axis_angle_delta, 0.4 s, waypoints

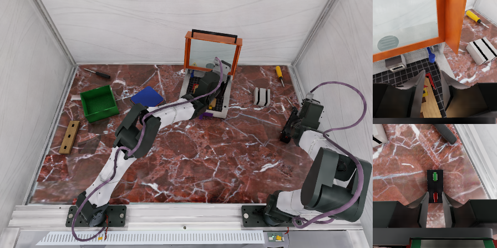R 319 -435 65, 62 -33 -71, -46 -89 1, 26. L 516 -156 119, 83 -50 -25, -52 -85 -1, 27. Camera -120 2 857, 51 -1 -86, 0 -100 1

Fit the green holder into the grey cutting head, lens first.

right position: 0.9 -0.3 3.5; rotation: -0.34 -0.94 0.02 5.8; gripper: 2.6
left position: 0.0 0.0 0.1; rotation: -0.74 -0.56 0.38 0.2; gripper: 2.8
